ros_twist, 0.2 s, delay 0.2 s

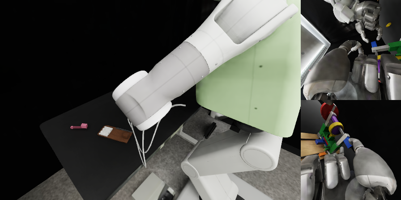R 449 -80 154, 68 73 -3, 2 2 100, 32, tips -47 -75 198, -44 -116 198, -24 -79 96, -4 -83 91, 16 -88 80. L 393 11 208, -8 -100 -3, 94 -6 -34, 15, tips -41 83 194, -42 106 194, -25 76 99, -5 79 94, 14 82 85. Camera -67 610 564, 53 -62 -57, -76 -65 0

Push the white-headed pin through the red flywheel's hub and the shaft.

right_twist: {linear: {x: 0.000, y: 0.000, z: 0.000}, angular: {x: 0.00, y: 0.00, z: 0.00}}
right_gripper: {position: 0.035}
right_thumb: {thumb_x: 0.000, thumb_y: 0.000, thumb_z: 0.000}
right_index: {index_x: 0.000, index_y: 0.000, index_z: 0.000}
right_middle: {middle_x: 0.000, middle_y: 0.000, middle_z: 0.000}
right_ring: {ring_x: 0.000, ring_y: 0.000, ring_z: 0.000}
right_little: {little_x: 0.000, little_y: 0.000, little_z: 0.000}
left_twist: {linear: {x: 0.000, y: -0.002, z: -0.002}, angular: {x: 0.00, y: 0.00, z: 0.00}}
left_gripper: {position: 0.000}
left_thumb: {thumb_x: 0.000, thumb_y: 0.000, thumb_z: 0.000}
left_index: {index_x: 0.000, index_y: 0.000, index_z: 0.000}
left_middle: {middle_x: 0.000, middle_y: 0.000, middle_z: 0.000}
left_ring: {ring_x: 0.000, ring_y: 0.000, ring_z: 0.000}
left_little: {little_x: 0.000, little_y: 0.000, little_z: 0.000}
